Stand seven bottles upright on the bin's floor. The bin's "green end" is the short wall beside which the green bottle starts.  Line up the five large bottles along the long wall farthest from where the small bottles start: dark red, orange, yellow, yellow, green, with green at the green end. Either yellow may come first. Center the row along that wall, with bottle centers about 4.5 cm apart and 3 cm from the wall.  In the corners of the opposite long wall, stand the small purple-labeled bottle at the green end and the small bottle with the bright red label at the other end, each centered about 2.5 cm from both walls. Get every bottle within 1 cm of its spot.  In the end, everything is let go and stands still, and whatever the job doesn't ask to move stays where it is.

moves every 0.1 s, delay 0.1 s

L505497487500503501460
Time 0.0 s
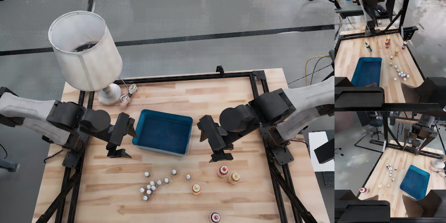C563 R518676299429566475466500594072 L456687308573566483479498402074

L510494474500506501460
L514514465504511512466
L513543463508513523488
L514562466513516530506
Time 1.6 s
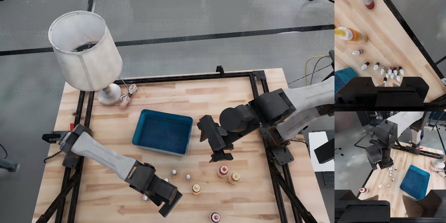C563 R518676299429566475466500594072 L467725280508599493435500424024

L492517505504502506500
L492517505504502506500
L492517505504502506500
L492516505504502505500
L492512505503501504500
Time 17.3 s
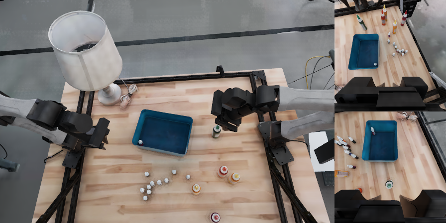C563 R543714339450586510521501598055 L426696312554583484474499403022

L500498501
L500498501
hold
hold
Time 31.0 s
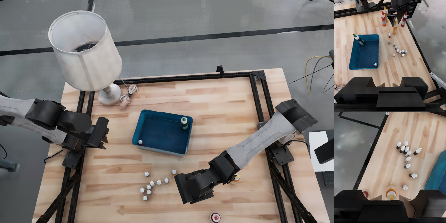C563 R511727276454587484467500594050 L426696312555582484474499403022

R498498500
R498498500
R498498500
R498498500
R499498500
R499498499
R499498499
R499498499
R499498499499500501460
R499498499499500501460
R500498499499500500464
R501499500500500500482
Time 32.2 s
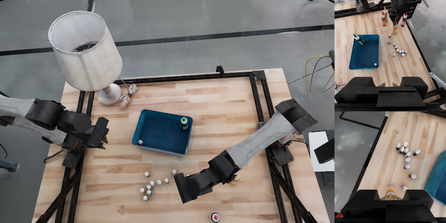C563 R511727276453587484467500594018 L426696312555582484474499403022

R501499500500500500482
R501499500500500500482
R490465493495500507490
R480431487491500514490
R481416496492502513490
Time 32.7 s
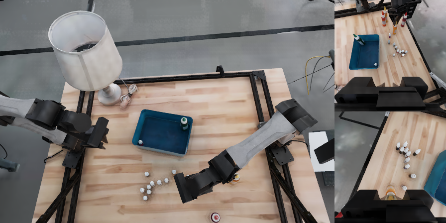C563 R510725276453587483467500594018 L426696312555582484474499403022

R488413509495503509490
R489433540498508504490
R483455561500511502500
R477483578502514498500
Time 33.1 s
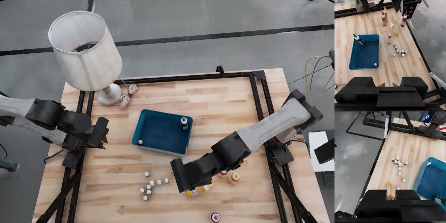C563 R505701282445582482473503596000 L426696312555582484474499403022

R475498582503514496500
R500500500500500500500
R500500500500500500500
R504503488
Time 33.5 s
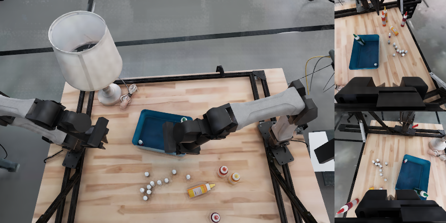C563 R500697302444582492487501599000 L426696312555582484474499403022

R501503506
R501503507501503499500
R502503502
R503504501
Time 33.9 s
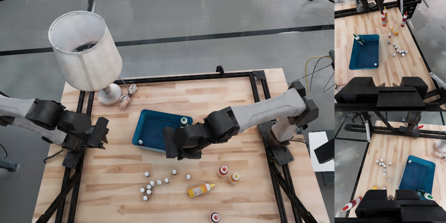C563 R500697301444582490485502599000 L426696312555582484474499403022

R503504501
R519497500500500500540
R535490498500498502540
R558492495500495501540
R571494489500492501524
R580507485500490498507
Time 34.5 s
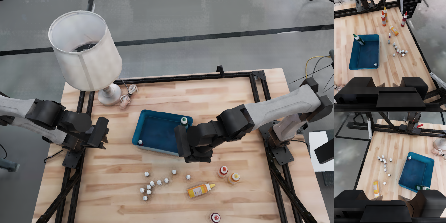C563 R512695301444582488482502598048 L426696312555582484474499403022

R582516485501489496505
R582526486502488495500
R581530486502489495500
R568533489502492495500
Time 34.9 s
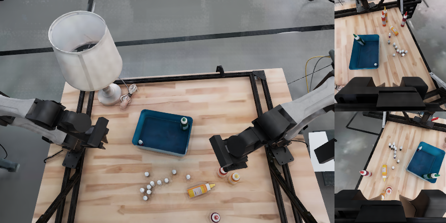C563 R540699295448583480467502594053 L426696312555582484474499403022

R556534491502495496500
R532537496503501495500
R514538500504505495500
R500527500503506497500
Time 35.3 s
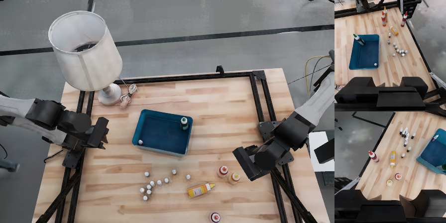C563 R557709292454586477460502591053 L426696312555582484474499403022

R498518498503504498500
R499511497
R500509498
R501508500
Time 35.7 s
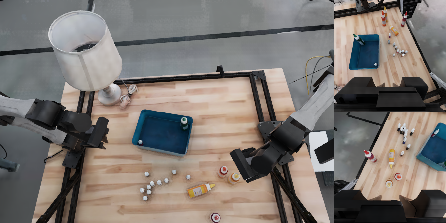C563 R556712291454586480464502593053 L426696312555582484474499403022

R501508500
R502508500
R502508500
R502507500
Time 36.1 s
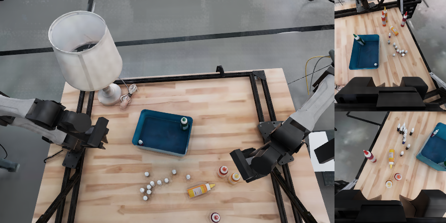C563 R556713291454587481464501593053 L426696312555582484474499403022

R501505500
R500502500
hold
hold
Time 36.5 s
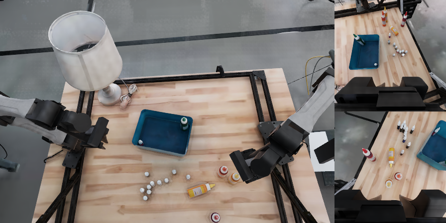C563 R557714291455587482464501593053 L426696312555582484474499403022

hold
R495517499501500498500
R490533498503500497500
R490540498504500496500
R490536499503499497500
R490518498500499500500
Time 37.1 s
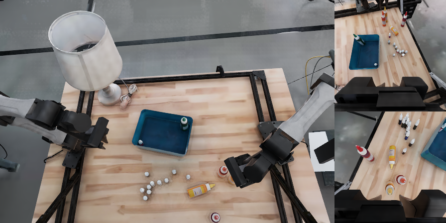C563 R554724289456588484464500593053 L426696312555582484474499403022

R492505498498498501500
R496499499
R498499500
hold
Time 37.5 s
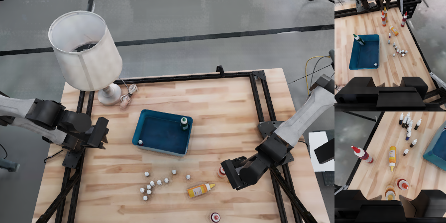C563 R551728288455587483464500593053 L426696312555582484474499403022

hold
hold
hold
hold
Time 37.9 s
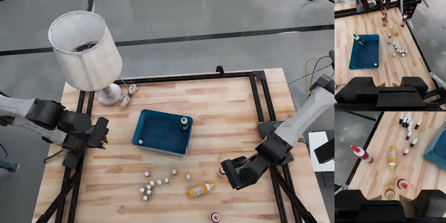C563 R551728288455588483464500593053 L426696312555582484474499403022

hold
hold
hold
R499498500
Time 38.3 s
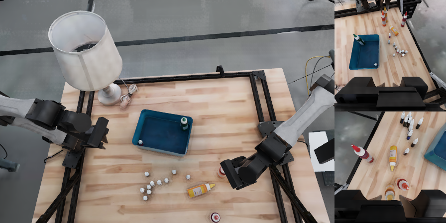C563 R551728288456588482463501593053 L426696312555582484474499403022

hold
hold
hold
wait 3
R500499500500500501460
